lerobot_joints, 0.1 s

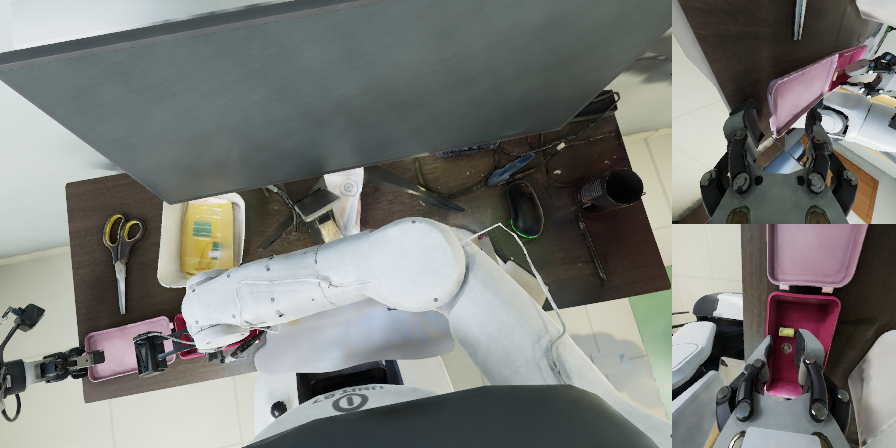R joints -4 -113 -32 -66 5 -7 42, 211 256 40, -18 38 -91, 98 12 -14, 30. L joints -91 20 114 -59 -32 -43 -78, 219 477 34, 3 -71 -70, 3 -70 71, 60. Camera 218 -3 902, 19 -4 -98, -20 -98 0
{"right_j1.pos": -4.3, "right_j2.pos": -113.2, "right_j3.pos": -31.6, "right_j4.pos": -65.6, "right_j5.pos": 5.5, "right_j6.pos": -7.0, "right_j7.pos": 41.7, "right_grip.pos": 25, "left_j1.pos": -91.2, "left_j2.pos": 20.0, "left_j3.pos": 114.5, "left_j4.pos": -59.1, "left_j5.pos": -32.2, "left_j6.pos": -43.4, "left_j7.pos": -77.9, "left_grip.pos": 50}

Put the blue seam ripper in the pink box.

{"right_j1.pos": 5.7, "right_j2.pos": -110.3, "right_j3.pos": -35.7, "right_j4.pos": -74.8, "right_j5.pos": 6.2, "right_j6.pos": -12.3, "right_j7.pos": 33.9, "right_grip.pos": 25, "left_j1.pos": -91.2, "left_j2.pos": 20.0, "left_j3.pos": 114.5, "left_j4.pos": -59.1, "left_j5.pos": -32.2, "left_j6.pos": -43.4, "left_j7.pos": -77.9, "left_grip.pos": 50}
